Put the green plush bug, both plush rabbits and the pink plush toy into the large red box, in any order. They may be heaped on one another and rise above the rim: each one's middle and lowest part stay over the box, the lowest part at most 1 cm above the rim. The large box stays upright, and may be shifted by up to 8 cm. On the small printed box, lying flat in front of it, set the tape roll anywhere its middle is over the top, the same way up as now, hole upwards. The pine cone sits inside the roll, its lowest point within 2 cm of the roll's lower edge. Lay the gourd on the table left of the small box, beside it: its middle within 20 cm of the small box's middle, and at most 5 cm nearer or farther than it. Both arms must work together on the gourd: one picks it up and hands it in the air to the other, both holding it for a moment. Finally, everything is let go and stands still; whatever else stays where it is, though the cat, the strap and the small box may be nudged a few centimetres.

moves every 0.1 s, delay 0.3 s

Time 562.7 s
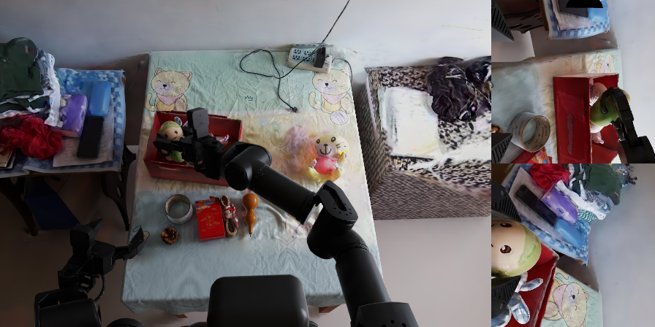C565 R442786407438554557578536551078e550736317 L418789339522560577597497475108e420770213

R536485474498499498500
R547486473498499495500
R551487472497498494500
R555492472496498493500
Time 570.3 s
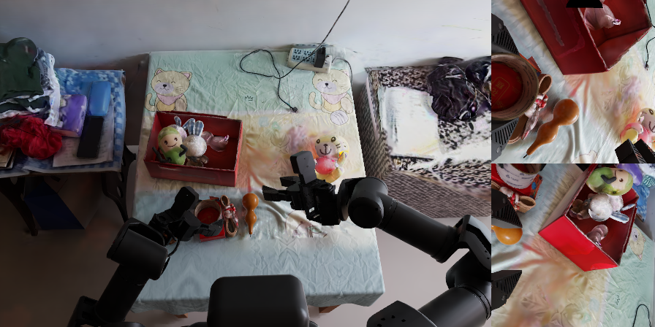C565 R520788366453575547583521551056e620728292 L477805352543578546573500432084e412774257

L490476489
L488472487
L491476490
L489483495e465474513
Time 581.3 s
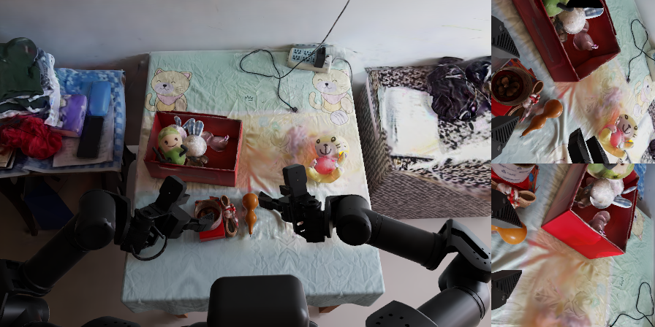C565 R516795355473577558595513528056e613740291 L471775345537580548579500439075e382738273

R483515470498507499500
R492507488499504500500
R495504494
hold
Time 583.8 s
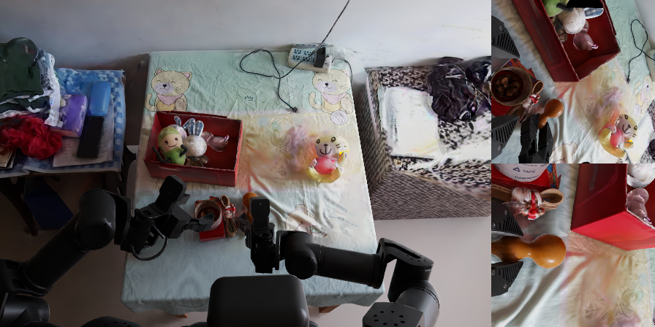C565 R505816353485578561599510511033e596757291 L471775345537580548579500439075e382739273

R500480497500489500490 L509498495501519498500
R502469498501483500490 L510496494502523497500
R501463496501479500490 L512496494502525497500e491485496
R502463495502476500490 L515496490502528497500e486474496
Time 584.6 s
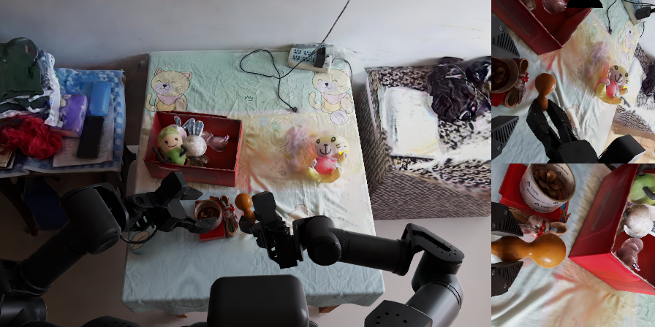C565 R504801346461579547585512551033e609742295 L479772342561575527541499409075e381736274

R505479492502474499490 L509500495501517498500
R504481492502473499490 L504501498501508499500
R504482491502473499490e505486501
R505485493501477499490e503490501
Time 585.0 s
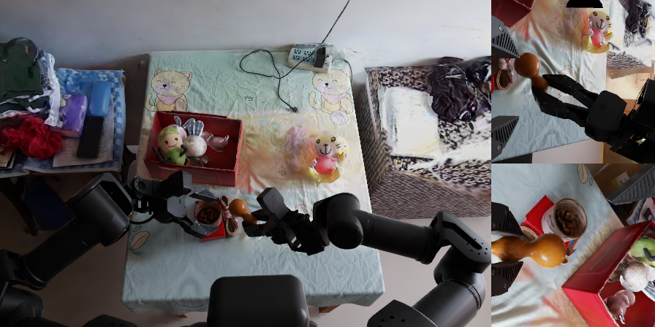C565 R504793340445578528558512580033e616730296 L483772338569572504505500400075e381733276

R503487493501480500490
R503492496501486500490
R503496497501491499490
R502498498500496499490
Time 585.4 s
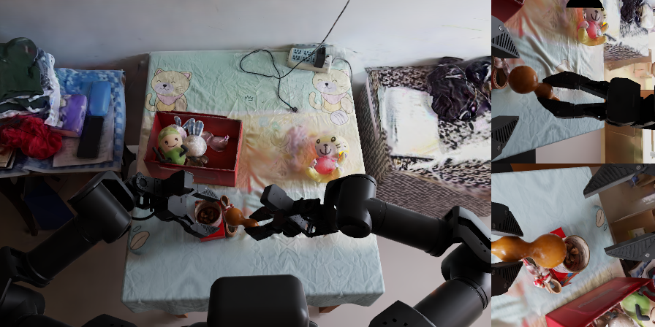C565 R504787336438578508526511596033e618725297 L483772338570572503504501400075e382733277

hold
hold
hold
hold
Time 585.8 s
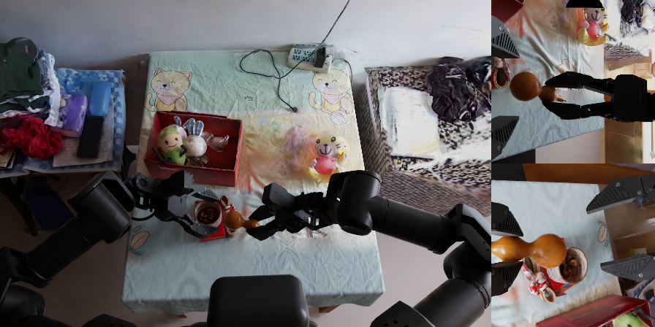C565 R505786335438578503519511598033e618723297 L483772338570572503504501400075e382733277

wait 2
L505506501
L509512501
L515519500
L518521500
L519521499
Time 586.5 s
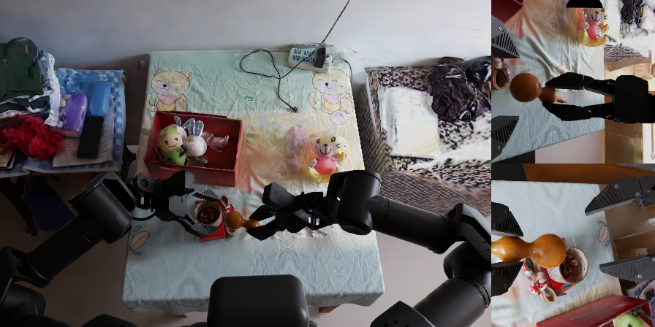C565 R505785335438579504519510598033e618723298 L486775339570572504504501400075e383736278

L518521500
L514517500
L511512499
L505506500499500501460
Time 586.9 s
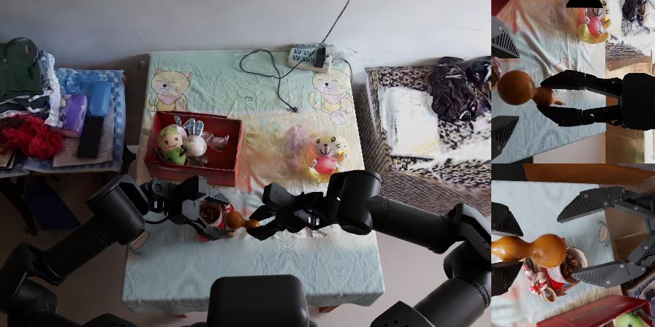C565 R505786335438579504519510598033e618723298 L492782339570572504504501400075e387740280

L502503499499500500460
L500501500500500500460
L500500500500500500460
L500500500500500500460
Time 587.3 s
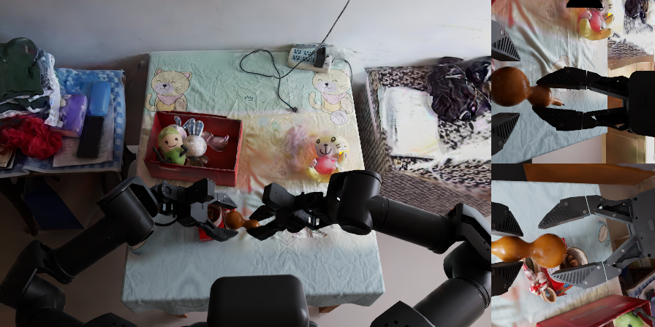C565 R505786335438579504519510598033e618723298 L495785339569572503504500400050e389742281

L500500500500500500460
hold
hold
R500500500500500500526
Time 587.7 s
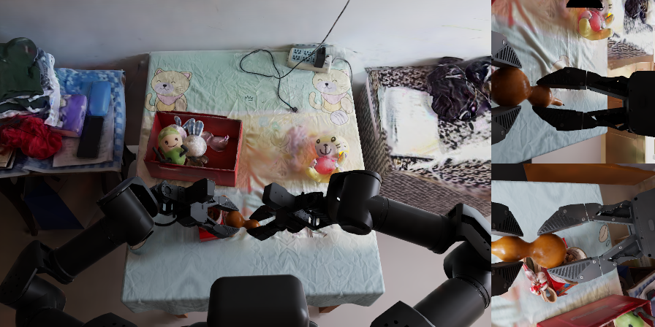C565 R505786335438579504519510598033e618723298 L495785339570572503504500400050e389742281

R500500500500500500526
R506491499500500500523
R513483499500500500510
R527474502501504500500
R537469502501507500500
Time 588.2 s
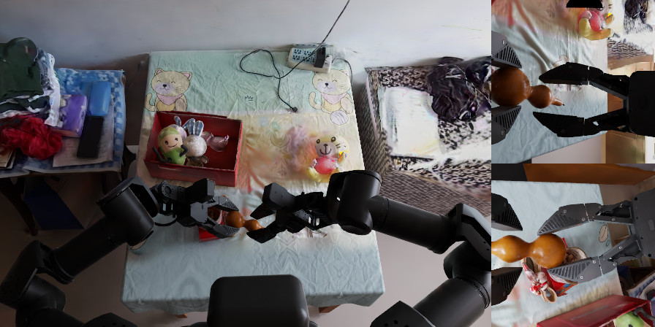C565 R506784334438579503518511598056e620720295 L495785339570572503504500400050e389742281

R543474505501513499500
R544481505501518499500
R533490503501515499500
R522496502501510500500
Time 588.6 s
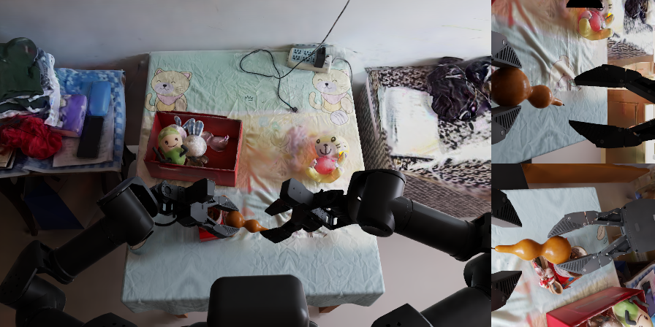C565 R518774334438578509528511595058e626715288 L495785339570572503504500400050e389742281

R510499500500505500500
R505501500
hold
hold
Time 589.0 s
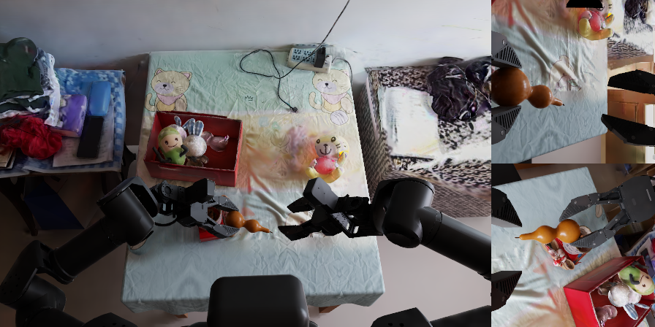C565 R527771335441578519543510590058e632709278 L495785339570572503504500400050e389742281

hold
L490500501500495500490
L480500502500490500490
L462501501500483501490
L451500501500478500490
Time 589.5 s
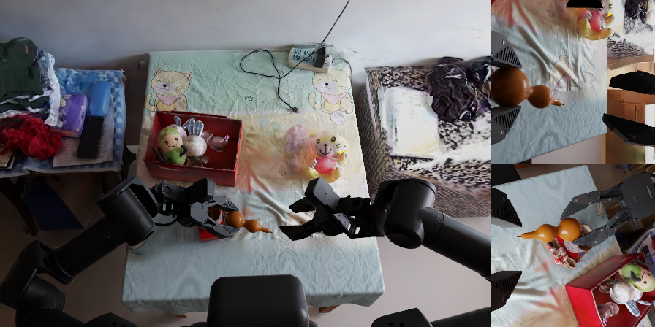C565 R528771335441578519543510590058e633709278 L494785339570572505507500400049e387741278

L441501501500474501490
L439501501500473501490
L437502500500473501490e477412462
L437504500499472501490
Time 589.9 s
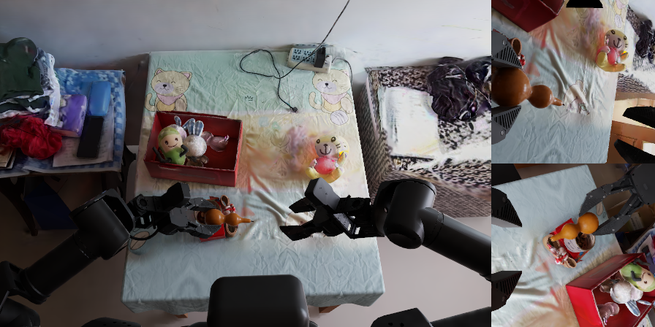C565 R528771335441579519543510590058e633709278 L475785341565571526538500407049e377728265

L439512497498473501490
L444518496498475501490e508439499
L460527495498480500490e505473504
L474535494498485501490
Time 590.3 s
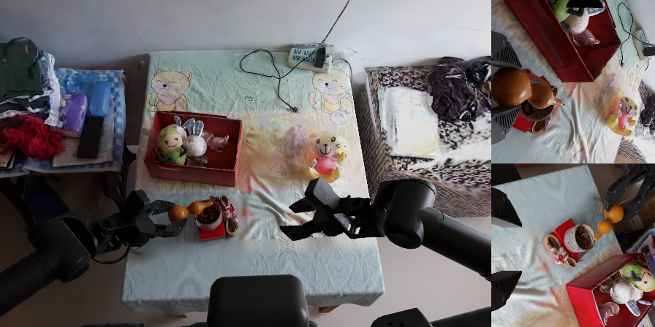C565 R528771335441579519543510590058e633709278 L450785344549571551571501430049e371702253

L487544496499489500490
L496549498499492499490
L500546497499495499490
L499539498
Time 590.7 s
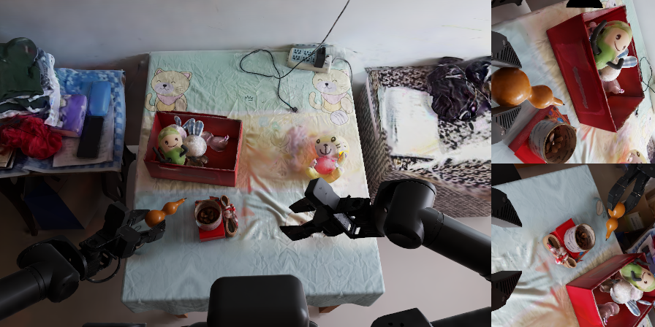C565 R528771335441579519543510590058e633709278 L437797343535571561586502449049e371697252

L498529499
L498522499
L499511500
L500505499
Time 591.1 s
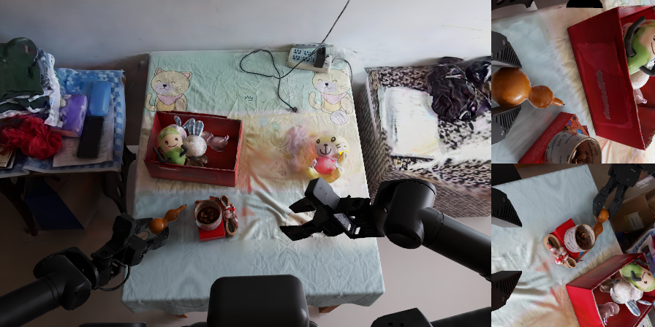C565 R528771335441579519543510590058e633709278 L437813343533571562588501453049e370712252

hold
hold
L500501499499499500524
L500501499499499500524
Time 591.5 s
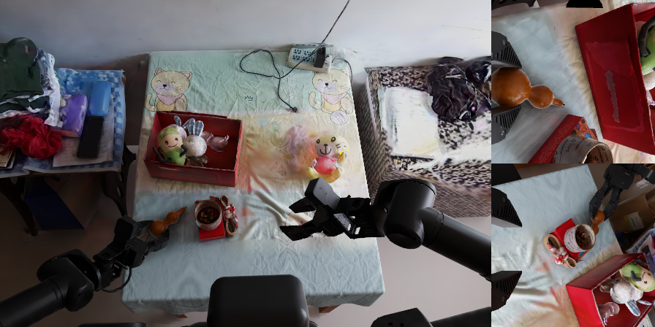C565 R528771335441579519543510590058e633709278 L437815343533572562588501453049e371716252

L498491494500500500522
L495483488500500499510
L491472479
L490465474
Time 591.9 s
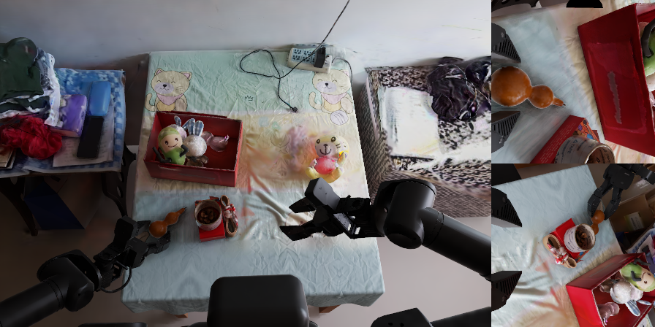C565 R528771335441579519543510590058e633709278 L436814342532572562589500453070e371711252

L491460477
L493460480
L496469487
L498479492
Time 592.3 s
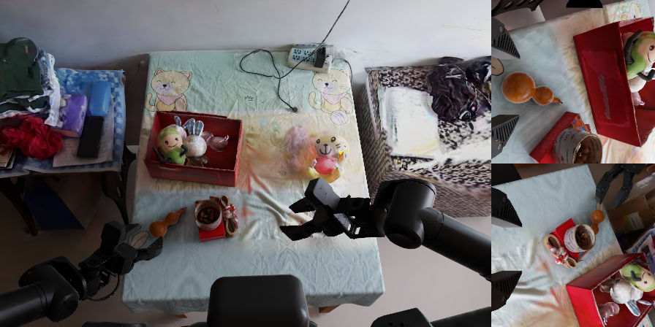C565 R528771335441579519543510590058e633709278 L431799333532572561589500454073e373690253

L500489496
L501496499
hold
hold
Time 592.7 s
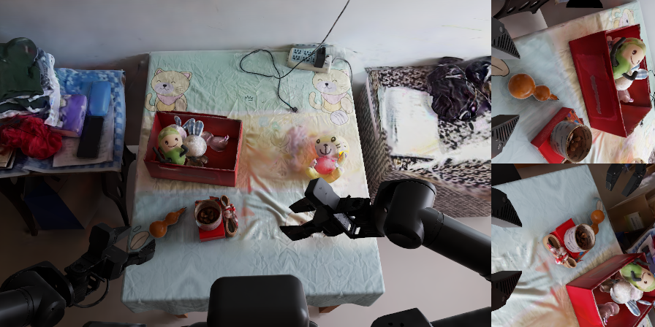C565 R528771335441579519543510590058e633709278 L430791330532572561588500453073e376678252

hold
hold
hold
hold
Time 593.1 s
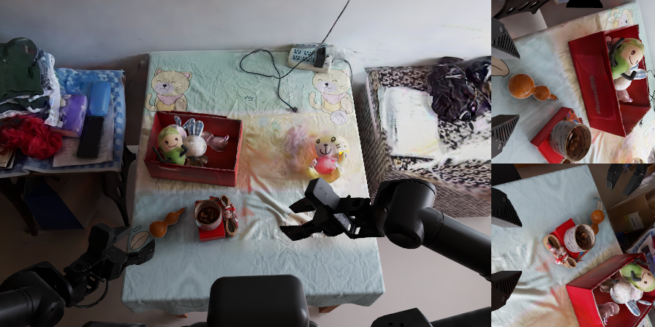C565 R528771335441579519543510590058e633709278 L430791330532572561588500453073e376677252

hold
hold
hold
hold
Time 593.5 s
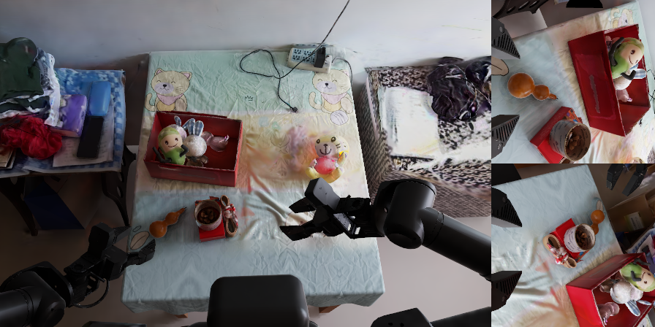C565 R528771335441579519543510590058e633709278 L430791330533572561588500453073e376677252

hold
hold
hold
hold
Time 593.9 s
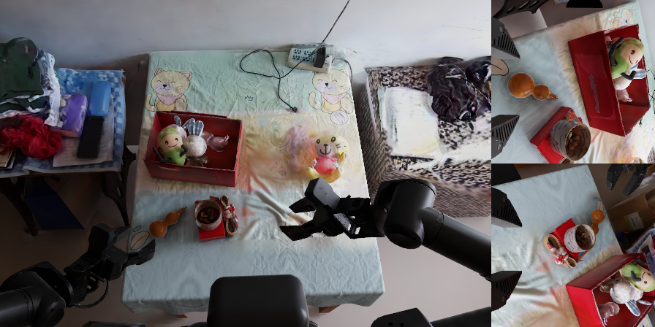C565 R528771335441579519543510590058e633709278 L430791330533572561589500453073e376677252

done
